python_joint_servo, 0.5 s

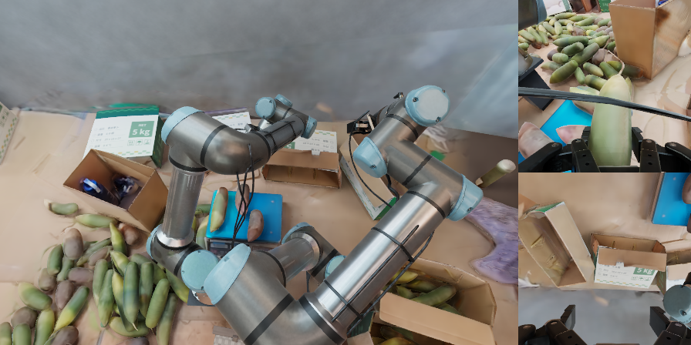R joints 45 -127 111 -96 -69 -42, 377 -267 629, 50 1 -86, -2 100 0, 88. L joints 58 -58 88 -74 -80 29, 476 132 279, -50 53 -69, 84 50 -23, 51. Camera -160 30 1272, 51 3 -86, 4 -100 -1
right.servo_j([0.787, -2.218, 1.930, -1.670, -1.207, -0.729])
right.gripper.move(0.088)
left.servo_j([1.019, -1.006, 1.533, -1.300, -1.390, 0.504])
left.gripper.move(0.051)

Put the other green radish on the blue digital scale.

left.servo_j([1.039, -0.979, 1.591, -1.428, -1.649, 0.231])
left.gripper.move(0.010)
